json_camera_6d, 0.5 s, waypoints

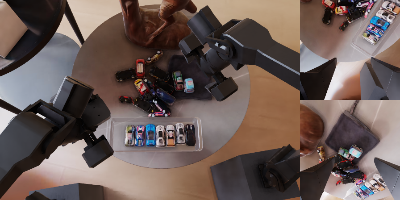R 140 -75 709, -13 16 98, 56 82 -6, 81. L -146 64 635, 17 3 99, 56 82 -12, 70. Camera 748, 0 -35 -94
{"right": {"position": [0.140, -0.075, 0.709], "rotation": [0.815, -0.543, 0.204, 0.564, 0.824, -0.061], "gripper": 0.081}, "left": {"position": [-0.146, 0.064, 0.635], "rotation": [0.811, -0.573, -0.119, 0.561, 0.819, -0.121], "gripper": 0.070}}

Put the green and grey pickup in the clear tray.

{"right": {"position": [0.090, -0.080, 0.749], "rotation": [0.988, -0.148, 0.054, 0.158, 0.925, -0.346], "gripper": 0.081}, "left": {"position": [-0.262, 0.036, 0.566], "rotation": [0.085, -0.869, -0.488, 0.996, 0.082, 0.028], "gripper": 0.070}}
